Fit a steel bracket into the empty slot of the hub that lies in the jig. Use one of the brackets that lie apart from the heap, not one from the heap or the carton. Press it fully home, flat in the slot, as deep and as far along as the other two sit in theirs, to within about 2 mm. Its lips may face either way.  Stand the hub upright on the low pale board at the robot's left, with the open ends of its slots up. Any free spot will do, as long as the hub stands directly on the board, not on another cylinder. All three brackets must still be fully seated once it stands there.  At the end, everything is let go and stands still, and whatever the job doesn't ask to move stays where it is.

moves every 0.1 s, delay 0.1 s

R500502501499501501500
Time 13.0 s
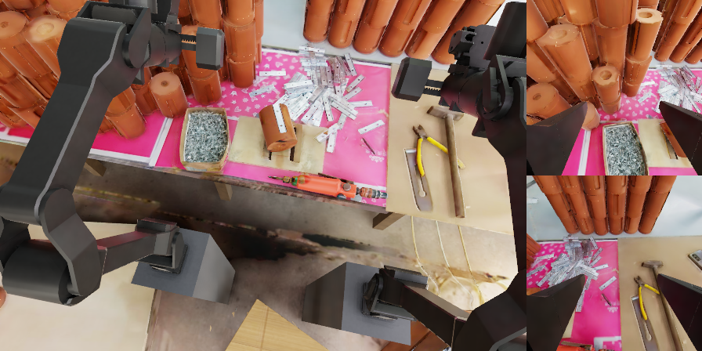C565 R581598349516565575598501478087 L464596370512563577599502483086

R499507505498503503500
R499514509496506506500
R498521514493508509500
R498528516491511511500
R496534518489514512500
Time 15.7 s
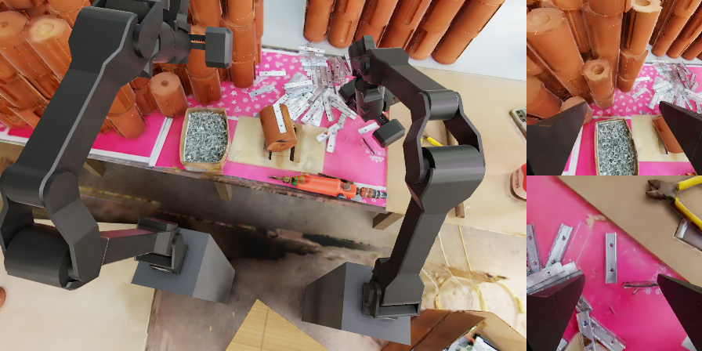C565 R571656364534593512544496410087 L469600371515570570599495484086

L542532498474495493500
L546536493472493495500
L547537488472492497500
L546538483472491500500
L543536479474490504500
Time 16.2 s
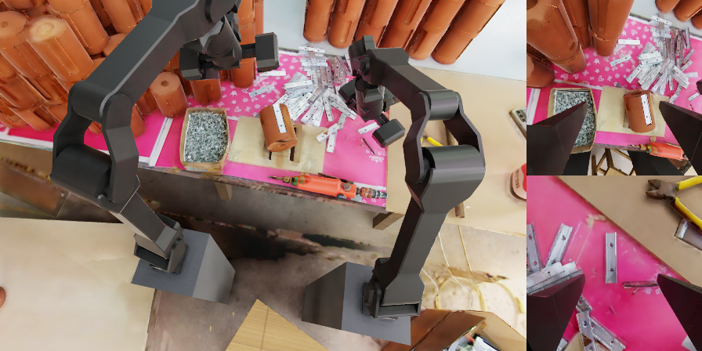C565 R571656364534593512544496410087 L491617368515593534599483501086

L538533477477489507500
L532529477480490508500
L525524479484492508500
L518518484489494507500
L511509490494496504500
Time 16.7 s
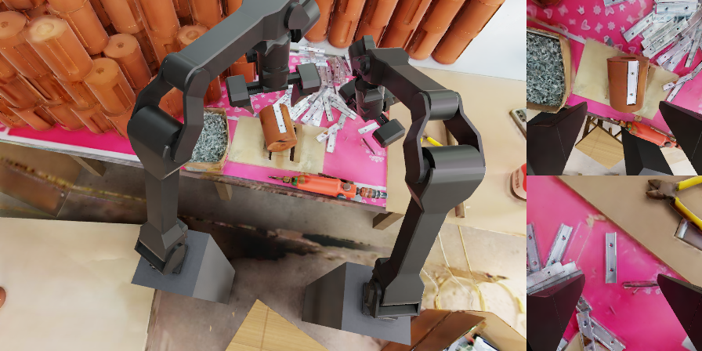C565 R571656364534593512544496410087 L508632357500600502598499521086

L504503497498498502500
hold
hold
hold
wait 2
R500503501500500500475 L501506501497500498500
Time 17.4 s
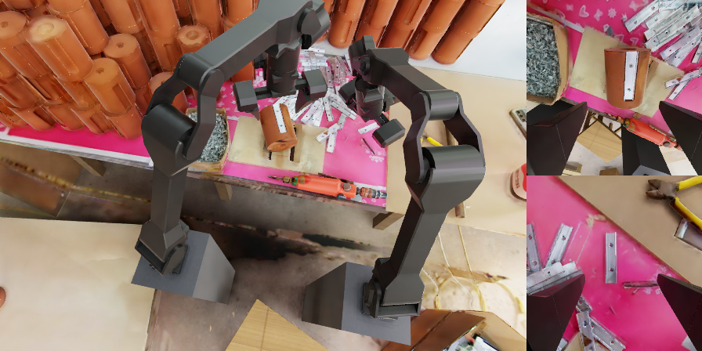C565 R571656364534593512544496410087 L510633355498600498597503523086

R501504503501500500475 L502511503494500497500
R501504504500500500489 L502514503493500497500
R500504504500500500484 L503514503494501498500
R500504504500500500472 L503514503494501497500
R500504504500500500486 L502515503493501497500
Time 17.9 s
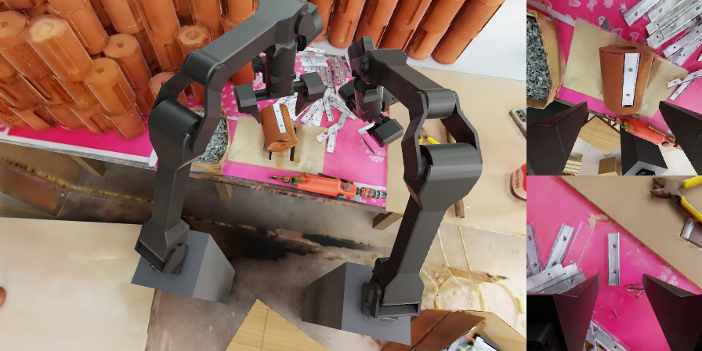C565 R571658366534593512544496410039 L510639357502599489597501523086

R501505504 L502514502495500498500
R501505504500500500493 L502514502497500499500
R500505504500500500494 L501514502498500499500
R500504503 L500515502
R500505503 L500515502
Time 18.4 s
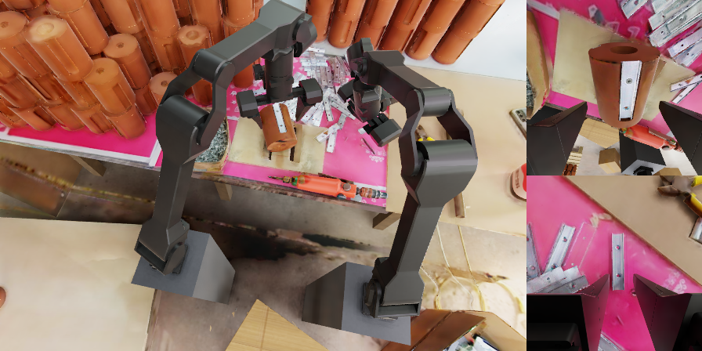C565 R572660367534593512544496410028 L511646358505598483597499523086

R500505502 L500515502
R499506501 L500514502
R500506499 L500515502
R500506499 L500515501
R500504500 L499509500
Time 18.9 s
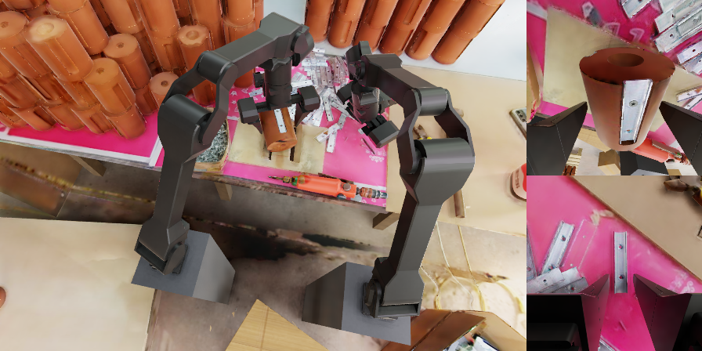C565 R572663368534593512544496410028 L511653359505598482597499523086

R500502501 L500505500
R500503500 L500504501
R500503500 L500504500
R500503499 L499503500
L499502500
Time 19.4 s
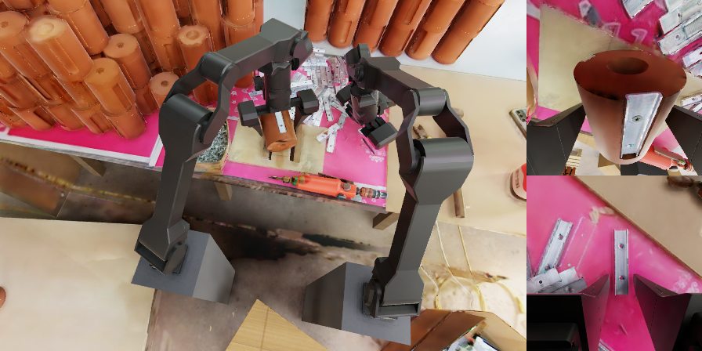C565 R572664368534593512544496410028 L511655359505598482597499523086

hold
R500501500500500500472 L500500500500500500460
R500501500500500500472 L500500500500500500460
R500501499500500500485 L500500500500500500460
R500501499500500500488 L500500500500500500460
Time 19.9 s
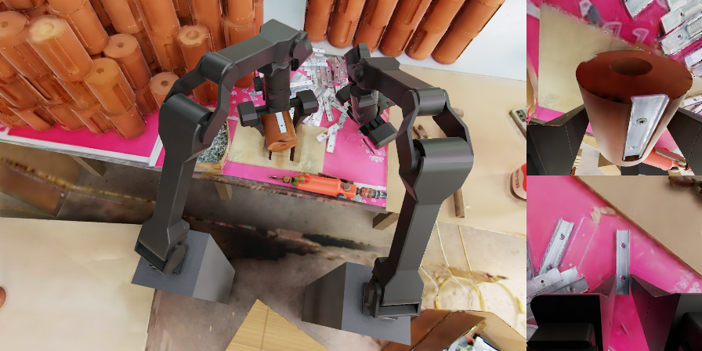C565 R571664368534593513544497410014 L511656359505598482597499523075

R500500499500500500488 L500500501500500500460
R500500499499500500488 L500500501500500500460
hold
hold
R500495501 L500494499
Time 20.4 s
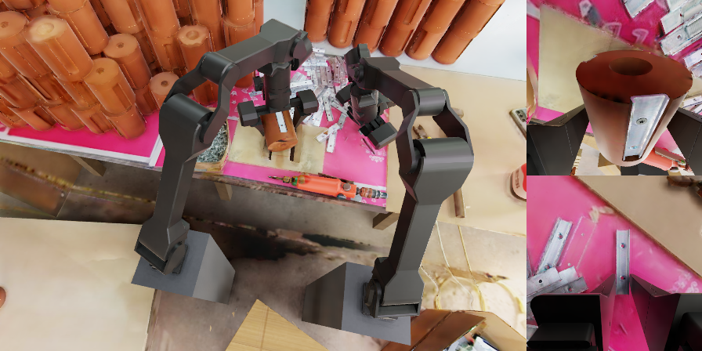C565 R572664368534593512544496410014 L511656359505598482597499523075

R500490500 L500488499
R500490501 L499488499
R500488502 L498488498
R500487501 L498486498
R500488501 L499488499
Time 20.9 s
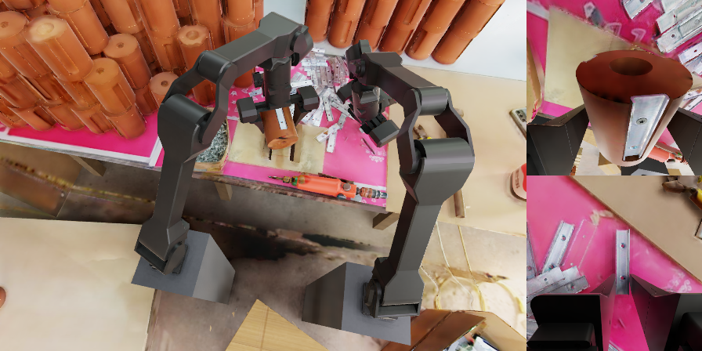C565 R572661368534593511544495410014 L511651359505598482597499523075

R500488501 L499487499
R500487501 L498486499
R500488502 L500488499
R500493501 L499494499
R500497501 L500498499
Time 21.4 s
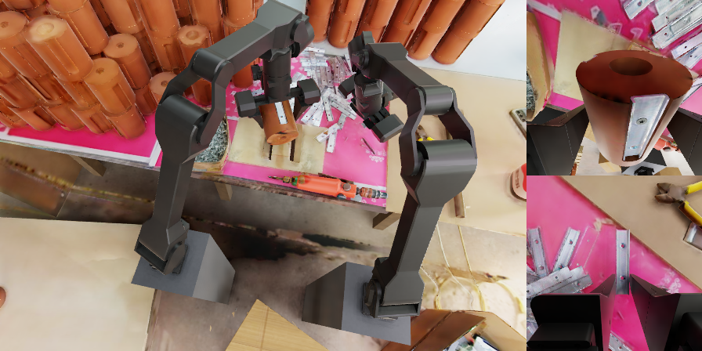C565 R572657368534593512544495410014 L510646358505598482597500523075

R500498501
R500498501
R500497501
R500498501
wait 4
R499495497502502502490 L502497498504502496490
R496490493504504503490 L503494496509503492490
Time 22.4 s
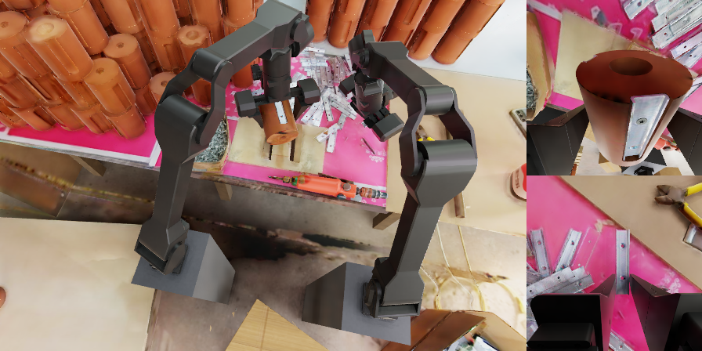C565 R571656368533593512544496410014 L510645358505598483597499523075

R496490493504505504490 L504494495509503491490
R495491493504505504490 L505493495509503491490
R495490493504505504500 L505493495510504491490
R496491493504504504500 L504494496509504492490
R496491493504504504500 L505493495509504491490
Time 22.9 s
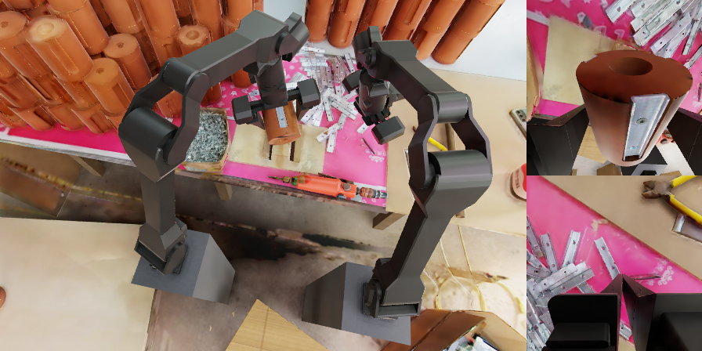C565 R569651365529594516536505407000 L512642355519598498597481515075

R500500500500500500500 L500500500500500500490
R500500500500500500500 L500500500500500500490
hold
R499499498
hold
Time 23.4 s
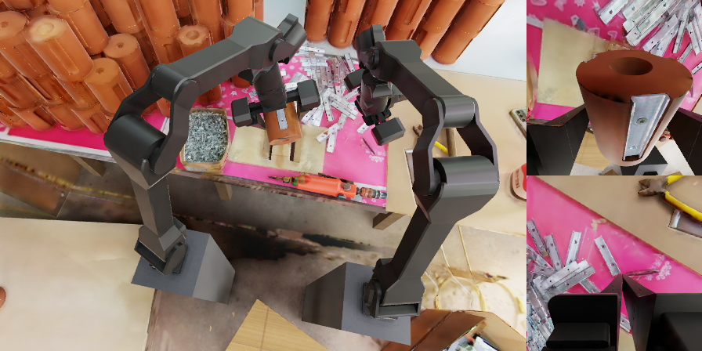C565 R569649364527594518534508406000 L512641355523597502596476513075

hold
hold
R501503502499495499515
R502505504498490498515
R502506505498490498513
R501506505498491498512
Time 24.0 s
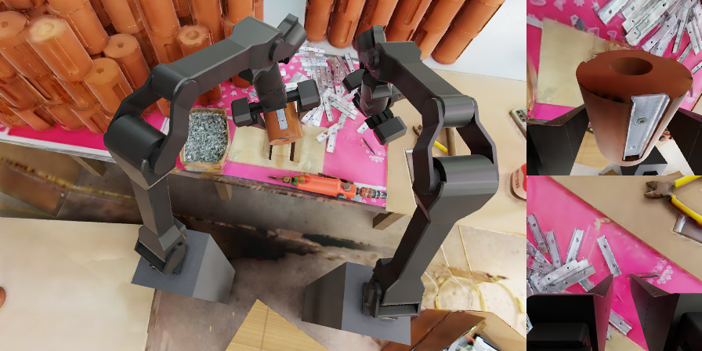C565 R569650365527594519541506409017 L512641355524597502596476513075

R501505504498491498516
R501504504499491498507
R501504503499492498500
R501504503499493498511
R500504503498494499511
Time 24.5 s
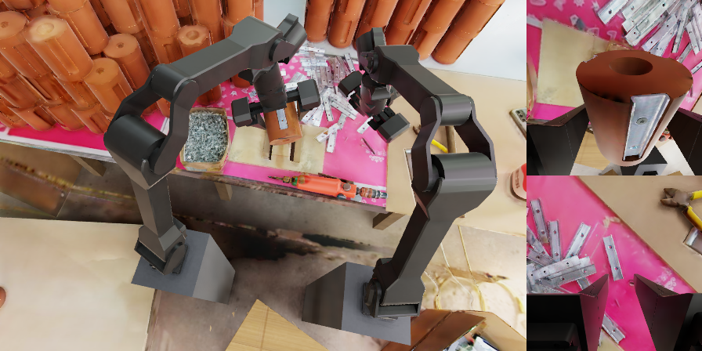C565 R570652367527594521554503416032 L513641355524597502596476513075

R501504503499494499505
R501504503499493498500
R501504503499494498500
R500503503499494499500
R501503503499494499500
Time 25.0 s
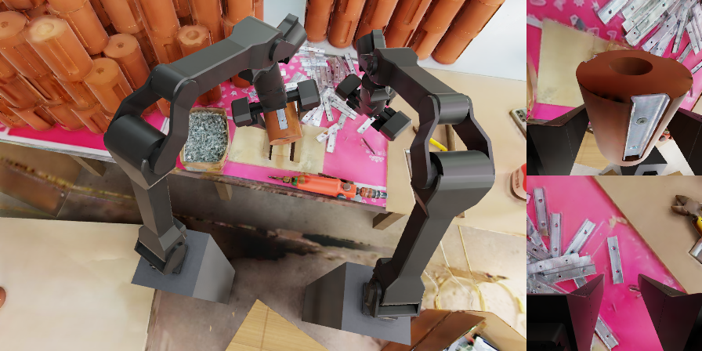C565 R570654368527594522563500423040 L512641355524597502596476513075

R501504503498493498500
R501504503498493498500
R500504503499494498500
R501502502500497499500
hold
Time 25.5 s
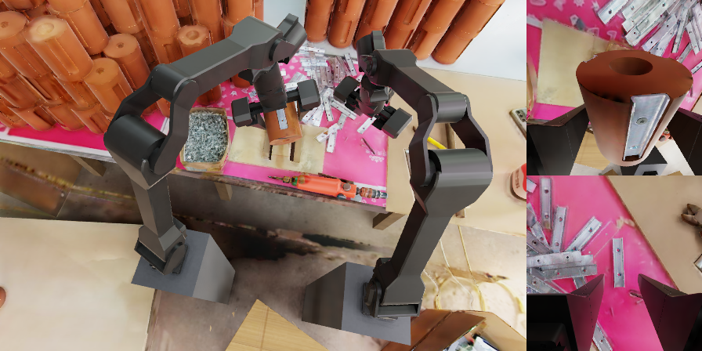C565 R570655369526594522571497430040 L513641355524597502596476513075

hold
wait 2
R500506500500499500491
R499512500500498500491
R500514501
R500514501
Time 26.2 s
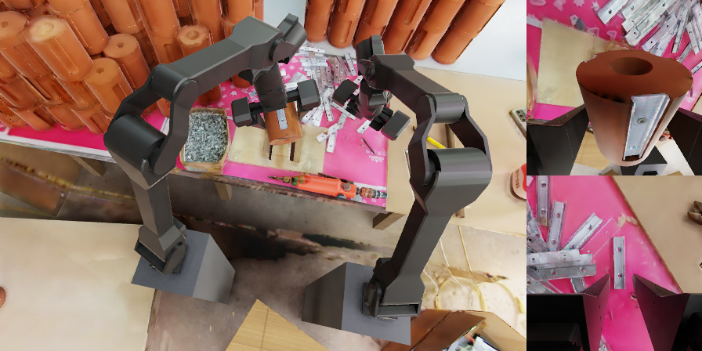C565 R570659369526594523572497431030 L513641355524597502596476513075

R500512501
R499512500
R500509500
R500505500
R500503500
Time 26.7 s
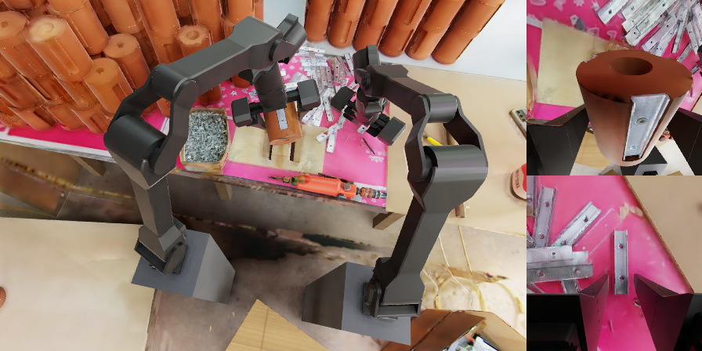C565 R570664369526594523573497431030 L513641355524597502596476513075

R500503500
hold
hold
hold
R500501500500499500471
R500501500500499500471
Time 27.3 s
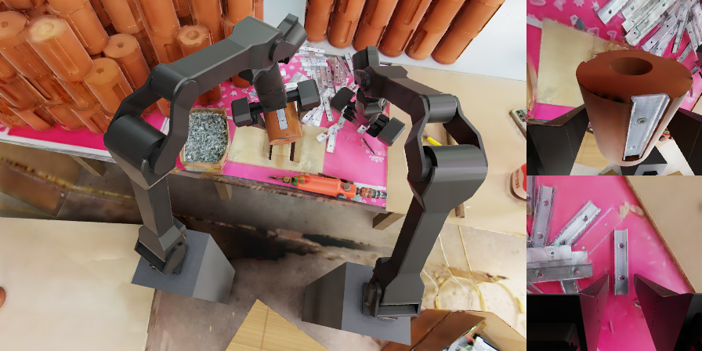C565 R570664369526594523573497431023 L513641355524597502596476513075

R500501500500500500484
R501501499499500500488
R500501499499500500488
R500501500500500500488
hold
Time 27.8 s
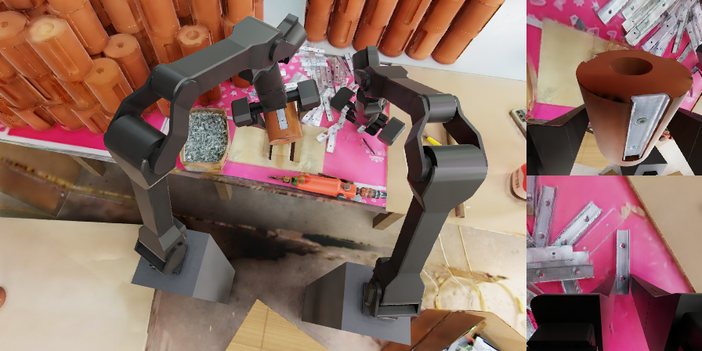C565 R570664370526594524573497432014 L513641355524597502596476513075

hold
R500495500
R500489500
R500485500
R500482501
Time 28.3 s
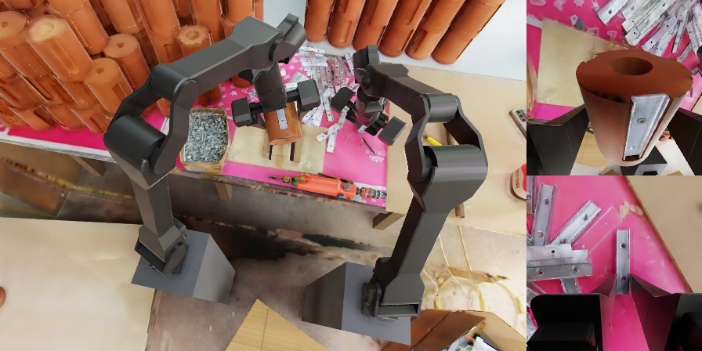C565 R570663369525594522573496432014 L513641355524597502596476513075

R500482502
R500483502
R500488502
R500494501
R500497501
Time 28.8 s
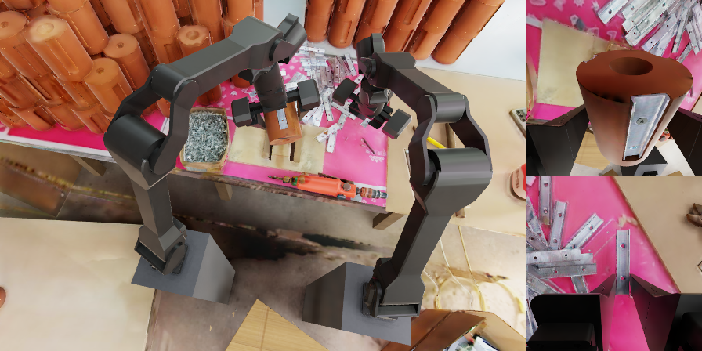C565 R570657369525594522573496432014 L513641355524597502596476513075

R500498501
R500497501
R500497501
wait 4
R498495497502503502490 L502497498504501497490
R496491494503506504490 L503495496507503493490
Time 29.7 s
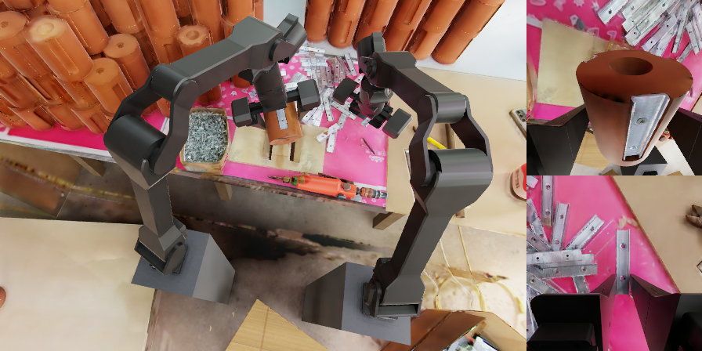C565 R570656369525594523573497432014 L513641354524597503596476512075

R495489492503507505490 L504494495509504492490
R497494494502504503490 L502497496505502495490
R497493494502504503490 L502496497506502495490
R496492493503506504490 L503495496508503493490
R495489491504507505490 L504494495509504492490
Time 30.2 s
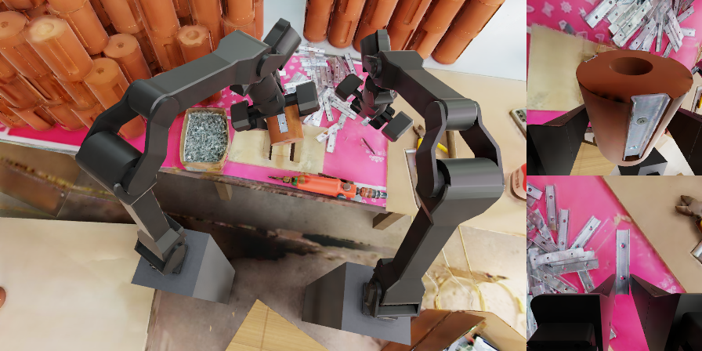C565 R569651366522594526566505425014 L514639352535593513593464504075

R497494494502504503490 L503497496505502495490
R497493495502504504490 L502496497506502495490
R496491493502506505490 L502495496508503494490
R495489491503507505490 L503494495509503493490
R497494495502504503490 L503496497506502495490
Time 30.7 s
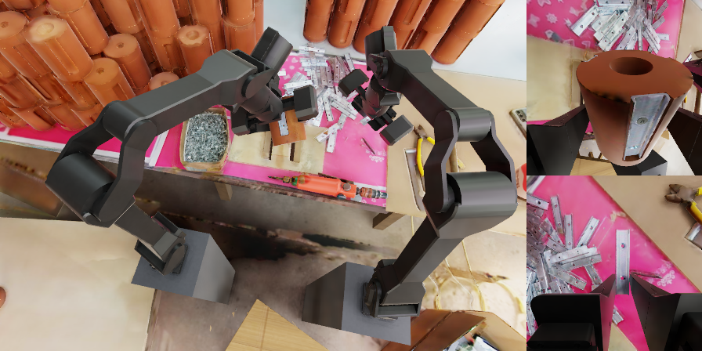C565 R566647363518594529557514419014 L515636351546586523589454494074

R497494495502504503490 L502497497506502495490
R496491493502505505490 L502495496508503494490
R496489491503507506490 L504494495509504493490
R497493494502505503490 L503496497506502495490
R497494494501505503490 L502496496506502495490
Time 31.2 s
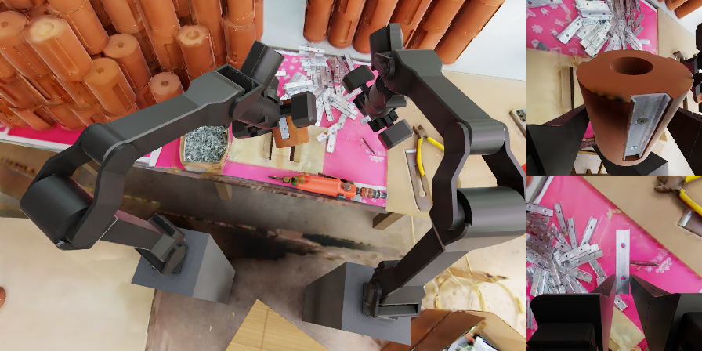C565 R565642360514594532548521415014 L517634349555577531583447484074

R496492493502505505490 L503494496508503493490
R495489492503506506490 L504493495509504492490
R498493494502505504490 L502496497506502495490
R497493494501505503490 L502496497506502496490
R496491493502506505490 L503495496508503494490
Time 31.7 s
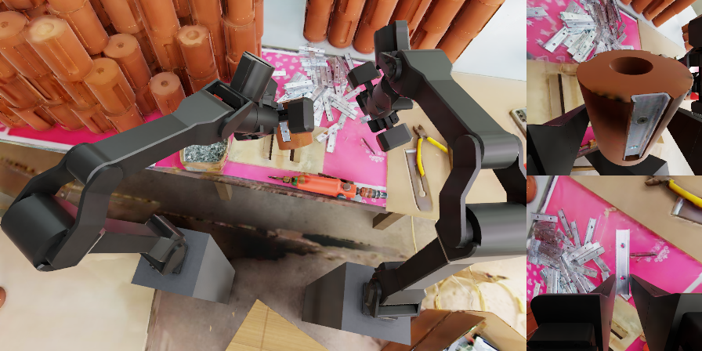C565 R563638357511593534539528412014 L518631347564568537577441474074

R495489492502506506490 L503493495510503493490
R497493494501504504490 L502496496506502495490
R496493494501504504490 L503496497506502495490
R496491493502506505490 L503495496508503494490
R495489491502507506490 L503494495510503493490
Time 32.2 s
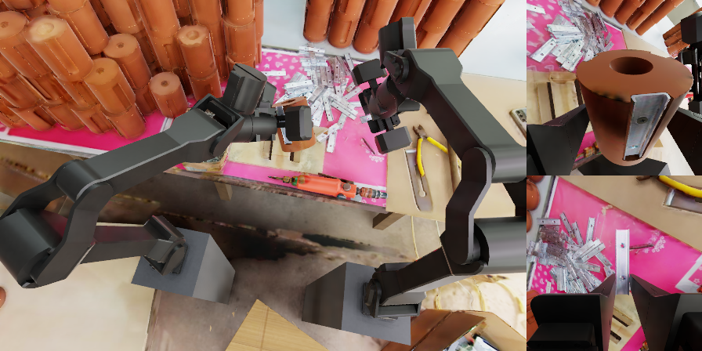C565 R561633354507593536528533410014 L520629345572556542569438463074

R497494494501504504490 L502495497507502495490
R497494494501504504490 L502496496506502495490
R496491493502505505490 L503494495508503494490
R495489492502507506490 L503493495510504493490
R497494494501505504490 L502495497506502495490
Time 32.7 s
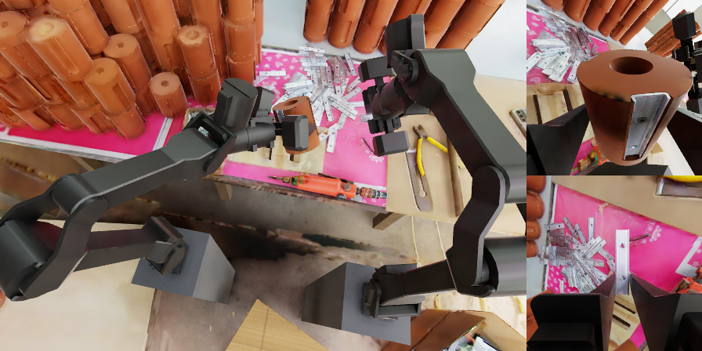C565 R559628351503592539516538409014 L521626343579542545561438451074

R497493494501504504490 L502496497506502496490
R496491493501505505490 L503494496508502495490
R495488492502506506490 L503493495510503493490
R497492495501504504490 L502496496507502495490
R497493494501504504490 L502496497506502495490
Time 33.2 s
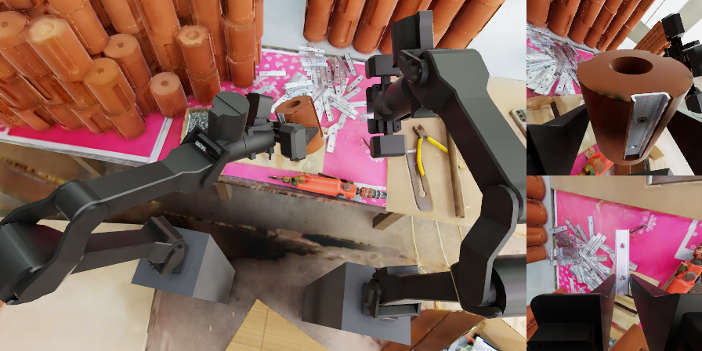C565 R557623348499591541504541409014 L523624341584528546553440440074

R496491492501505505490 L503494496508502494490
R495489491501506507490 L502494495510503493490
R497492494501504505490 L502496496507502495490
R497492495501504504490 L502496496506502496490
R496491494501505505490 L502495496507502495490
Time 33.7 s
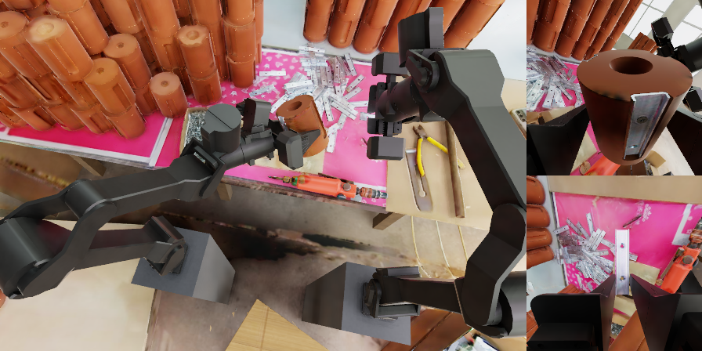C565 R555619345495590543494543410014 L524621339588514545544444430074

R496490493501506506490 L502495496508502494490
R497492494501505505490 L502496496507502495490
R497493494500503504490 L502496497507502496490
R497493494500503504490 L502497497506501496490
R497493495501504504490 L501496497506501496490
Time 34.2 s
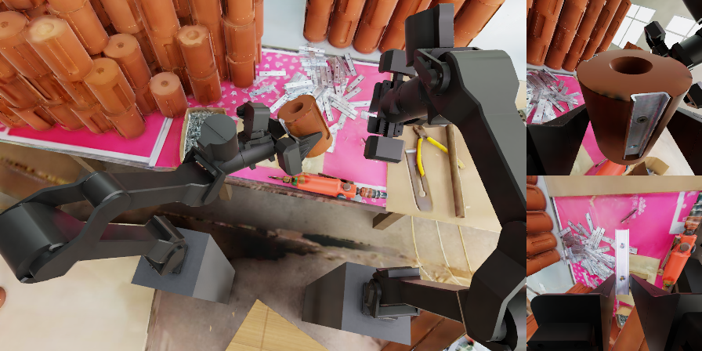C565 R554615342492589545483543411014 L525619338590501543537449422074

R498494496501503503490 L501497497505501496490
R498495496500503503490 L501498498504501497490
R498496496500502503490 L501497498504501497490
R498497497 L501498498503501498490
R499497498500502502490 L501499498503501498490
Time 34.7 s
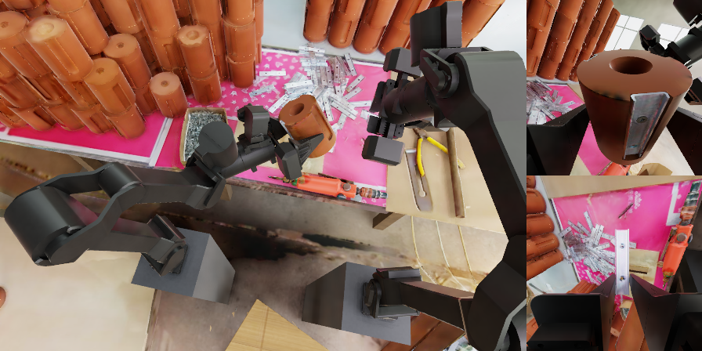C565 R553612340489588547476543413014 L526617337591493541533454418074

R498497497 L501499498503501498490
R498497497500502502490 L501499498503501498490
R498496497500502502490 L501498498503500498490
R499497498500502503490 L500498498502500498490
R499496498500502502490 L500498498503501498490
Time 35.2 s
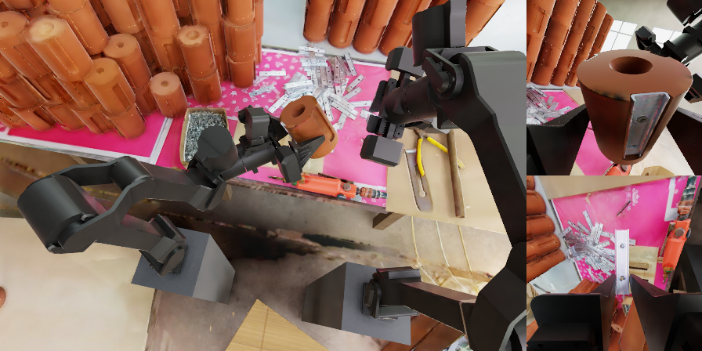C565 R552610339488587547473543414014 L527616335591488539530457415074

R499497497500502502490 L501499499503501498490
R498497497 L501498498503501498490
R499497497500502502490 L501498498503500498490
R498497497500502503490 L501499498503500498490
R499497498 L500498499502500498490
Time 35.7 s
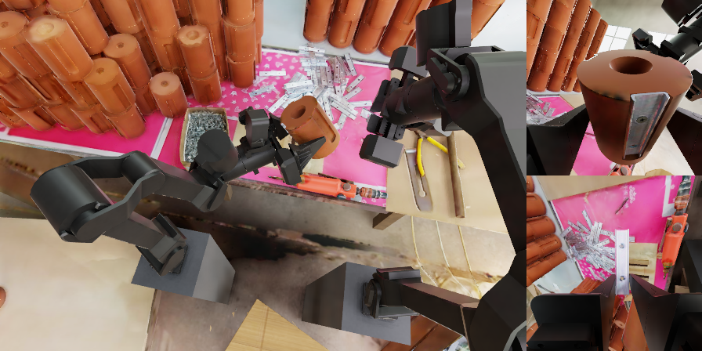C565 R551608338487587548468542415014 L527615335591483537528460412074

hold
hold
hold
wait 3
R493497498499501503490
R474487494497501511490
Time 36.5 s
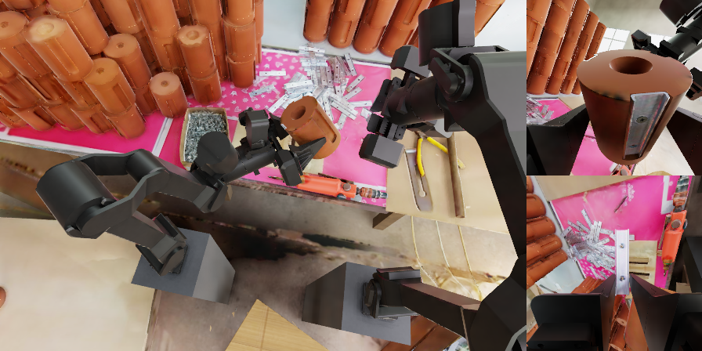C565 R551608337486586548467542415014 L527614334591481536527461412074

R455477487494501518490
R446471479490502522490
R451473476489502520490
R467481481492501514490
R487492492496501506490
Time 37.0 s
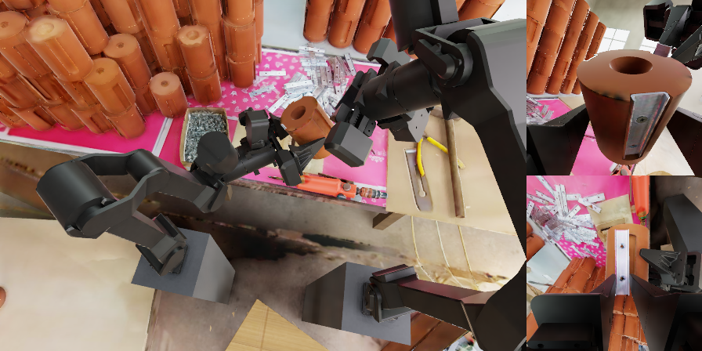C565 R530596329463585538454519413014 L527615334591481536527461412074

R497498499
hold
hold
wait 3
R501503500501499501490
R501506500
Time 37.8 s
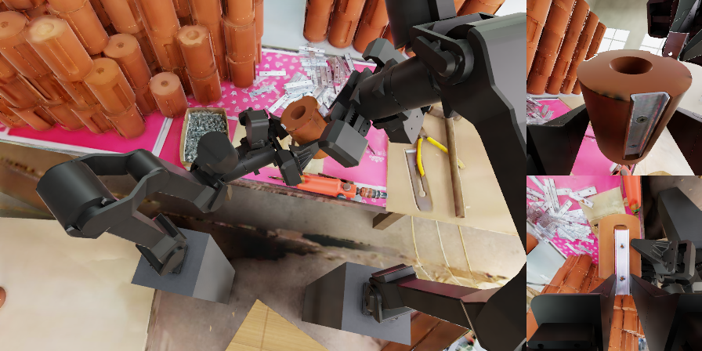C565 R528595328460584537453516413014 L527614334591481536527461412074

R500505501
R500504501
R500504501501499501490
R501505501
R500504501
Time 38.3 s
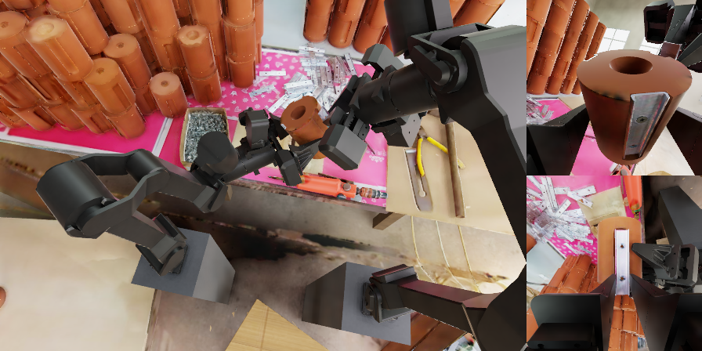C565 R528598329459583537454516413014 L527614334591481536527461412074

R500504500501500501490
R500505500
R500503501
R499502501
R498501501
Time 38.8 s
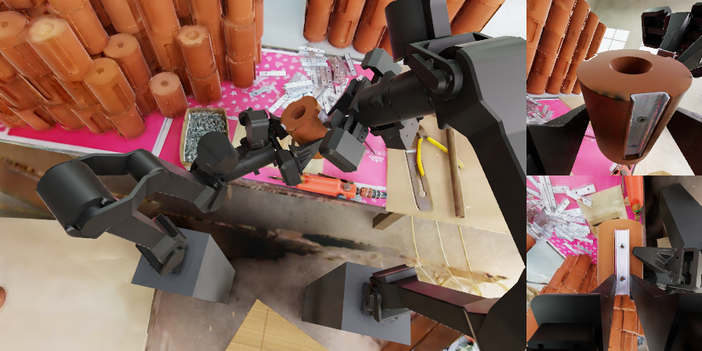C565 R528600329458583538454516413014 L527614334591481537527461412074

R498502502
R498503502
R498503502
R497502502
R497502502
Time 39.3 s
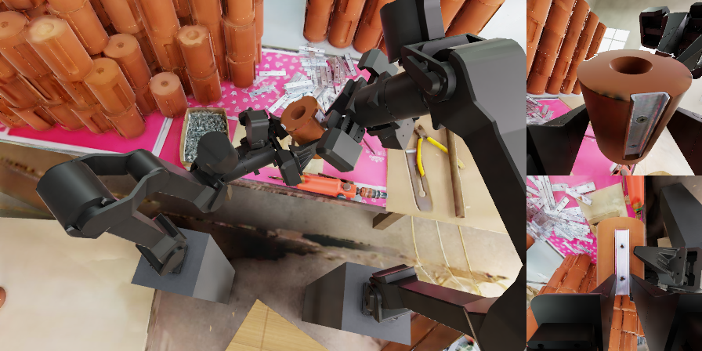C565 R527601330458582538454516413014 L527614334591481537527461412074

R498502501
R498502501
R498502501
R499502501
hold
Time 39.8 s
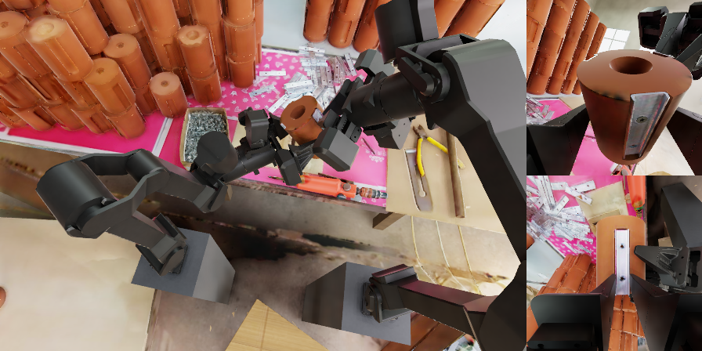C565 R526601330458582538454517413014 L527614335591481537527461412074

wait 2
R500500500500499501490
R501499500
R500500500
R498500500
hold
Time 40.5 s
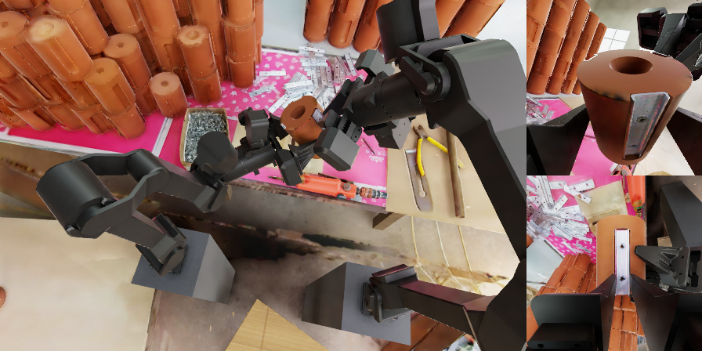C565 R527602330457582538454516413014 L527615335591481537528461412074

hold
hold
hold
R500499500500500501518
R501499499500500501518
R502499497500500501517
